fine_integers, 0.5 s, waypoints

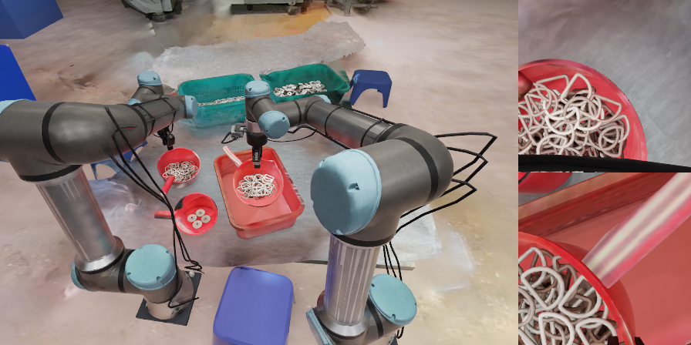R 439 83 354, 1 0 -100, 100 8 1, 8. L 544 491 319, 5 6 -100, 65 75 8, 35. Camera -264 -16 1024, 70 9 -71, 13 -99 0
43885,8275,35352,21278,22993,79,827,54429,49120,31938,10914,29127,1199,3535

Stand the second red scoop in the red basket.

42795,8934,35532,21099,23148,111,27,56004,50357,30297,10548,29302,1119,3586
